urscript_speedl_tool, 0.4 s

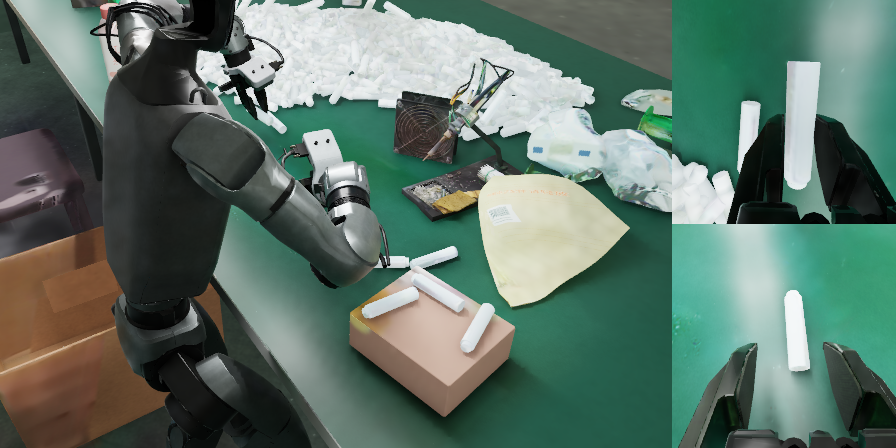R -44 642 923, -37 56 74, 91 8 40, 43. L -152 626 1167, 30 95 -11, -78 17 -60, 17. Camera 693, 0 61 79, 100 0 0

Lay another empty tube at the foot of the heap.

speedl(in_tool([0.014, -0.001, 0.043, 0.03, -0.12, -0.07]), a=5) # right
rq_move(124) # right
speedl(in_tool([-0.127, -0.017, 0.014, 0.24, -0.18, -0.26]), a=5) # left
rq_move(243) # left
